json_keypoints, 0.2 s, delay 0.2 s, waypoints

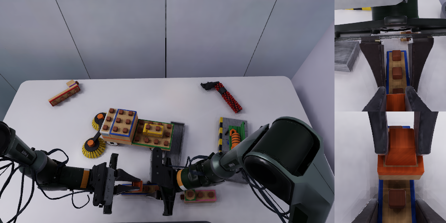R 166 15 18, 1 70 -71, 100 0 1, 31. L 169 58 66, 0 -90 -44, -100 1 -2, 17. Camera 2 -33 704, 55 -1 -83, -2 -100 0
{"right": {"points": [165.6, -69.3, 103.4, 141.0, 14.7, 17.4, 191.9, 14.6, 17.9]}, "left": {"points": [168.5, 166.4, 118.5, 150.6, 58.5, 65.8, 187.4, 58.3, 66.5]}}

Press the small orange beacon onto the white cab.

{"right": {"points": [161.5, -80.0, 90.5, 151.4, -5.4, -3.6, 171.4, -5.6, -3.7]}, "left": {"points": [173.4, 156.4, 138.5, 164.2, 43.6, 97.3, 184.2, 43.4, 98.1]}}
